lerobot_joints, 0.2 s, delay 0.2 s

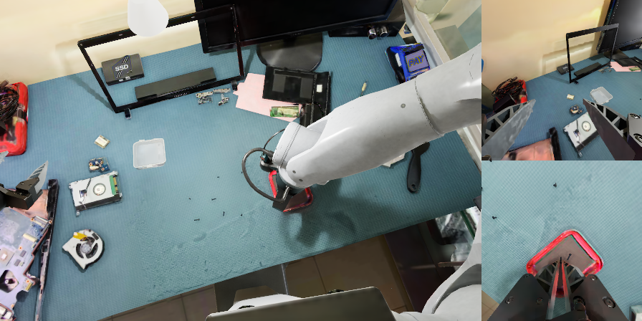R joints 9 -62 -52 -115 119 35 -29, 269 -103 18, 0 0 -100, 82 -58 0, 3. L joints 138 -43 -134 -112 -39 27 -37, 360 401 177, 76 -30 -57, -38 -92 -3, 78. Camera 110 29 824, 29 -4 -96, -15 -99 0
{"right_j1.pos": 8.8, "right_j2.pos": -61.5, "right_j3.pos": -51.6, "right_j4.pos": -115.4, "right_j5.pos": 119.0, "right_j6.pos": 34.6, "right_j7.pos": -29.5, "right_grip.pos": 3, "left_j1.pos": 138.4, "left_j2.pos": -42.8, "left_j3.pos": -133.6, "left_j4.pos": -112.0, "left_j5.pos": -38.8, "left_j6.pos": 26.9, "left_j7.pos": -36.6, "left_grip.pos": 100}

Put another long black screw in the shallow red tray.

{"right_j1.pos": 8.8, "right_j2.pos": -61.2, "right_j3.pos": -51.8, "right_j4.pos": -115.6, "right_j5.pos": 118.9, "right_j6.pos": 34.5, "right_j7.pos": -29.4, "right_grip.pos": 19, "left_j1.pos": 138.4, "left_j2.pos": -42.8, "left_j3.pos": -133.6, "left_j4.pos": -112.0, "left_j5.pos": -38.8, "left_j6.pos": 26.9, "left_j7.pos": -36.6, "left_grip.pos": 100}
